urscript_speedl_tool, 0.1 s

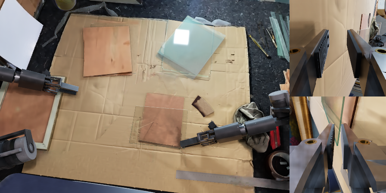R 143 940 272, -92 37 -13, 37 93 5, 8. L -274 930 480, 89 45 -3, 45 -89 -2, 23. Camera 975, 0 90 44, 100 0 0

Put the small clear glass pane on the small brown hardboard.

speedl(in_tool([-0.004, 0.017, -0.028, -0.30, -0.01, -0.01]), a=5) # right
rq_move(204) # right
speedl(in_tool([0.000, 0.000, 0.000, 0.00, 0.00, 0.00]), a=5) # left
rq_move(174) # left
